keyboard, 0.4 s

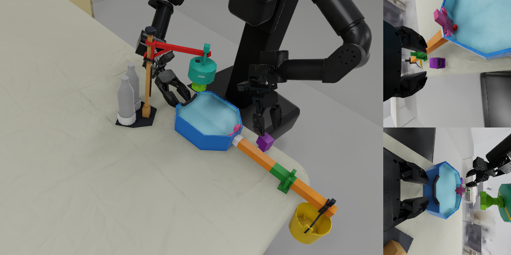R 71 819 924, 67 43 -60, -67 0 -74, 40. L 404 766 743, 31 84 -44, 82 0 58, 61. Camera 865, 9 72 69, 99 -13 0

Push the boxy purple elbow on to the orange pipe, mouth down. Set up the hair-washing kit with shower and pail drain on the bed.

R> d2 f1 s1 x1 L> d1 f9 s1
